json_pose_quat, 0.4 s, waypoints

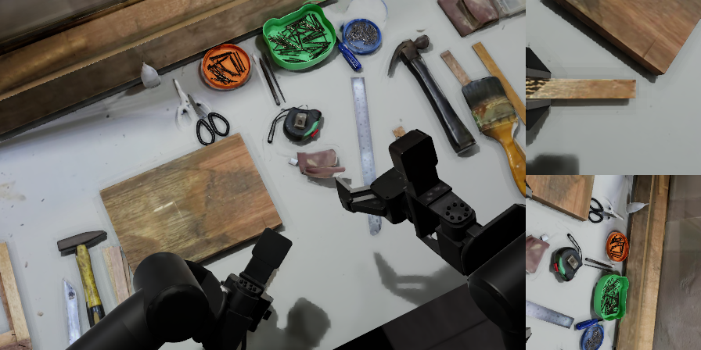R 355 -237 194, 79 8 -60, 12 -99 3, 107. L 263 8 33, 14 -20 -97, -85 -53 -1, 20. Camera 204 15 968, 25 -13 -96, -45 -89 0
{"right": {"position": [0.355, -0.237, 0.194], "rotation": [0.015, -0.893, -0.059, -0.446], "gripper": 0.107}, "left": {"position": [0.263, 0.008, 0.033], "rotation": [0.055, 0.868, -0.481, 0.109], "gripper": 0.020}}

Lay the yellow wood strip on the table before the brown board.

{"left": {"position": [0.262, 0.007, 0.021], "rotation": [0.056, 0.869, -0.480, 0.107], "gripper": 0.002}}
